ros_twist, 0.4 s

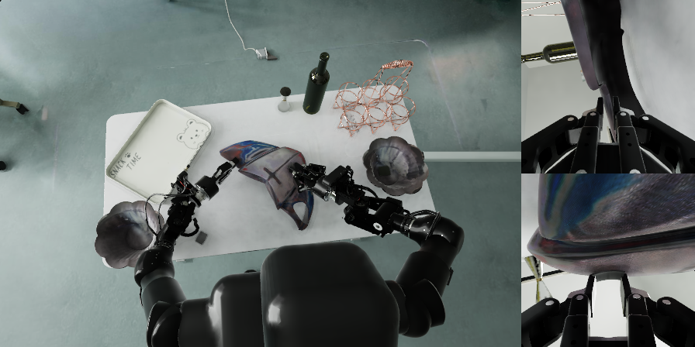R 431 -86 98, 68 62 -39, -57 78 26, 27. L 478 121 76, 68 -71 -19, -3 23 -97, 14. Camera 74 49 1166, 31 -1 -95, -8 -100 -1

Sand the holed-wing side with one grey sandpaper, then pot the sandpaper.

right_twist: {linear: {x: 0.017, y: -0.028, z: -0.014}, angular: {x: 0.14, y: 0.09, z: -0.14}}
right_gripper: {position: 0.000}
left_twist: {linear: {x: 0.000, y: 0.000, z: 0.000}, angular: {x: 0.01, y: 0.01, z: -0.01}}
left_gripper: {position: 0.000}
